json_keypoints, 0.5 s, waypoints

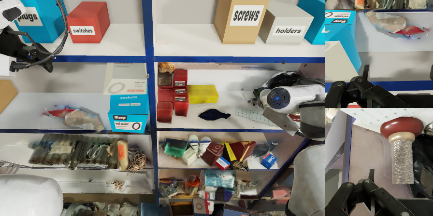R 511 -590 459, 47 -71 -53, 83 55 0, 71. L 349 365 736, 47 2 -88, 0 100 2, 88. Camera -110 -2 1035, 72 2 -69, 2 -100 0
{"right": {"points": [455.3, -504.5, 522.4, 473.5, -614.8, 459.4, 549.4, -564.5, 459.1]}, "left": {"points": [293.2, 363.2, 841.9, 349.3, 419.4, 736.9, 349.2, 311.0, 734.7]}}

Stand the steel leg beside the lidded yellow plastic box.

{"right": {"points": [466.9, -503.3, 516.2, 486.6, -611.1, 449.3, 561.4, -558.8, 449.3]}}
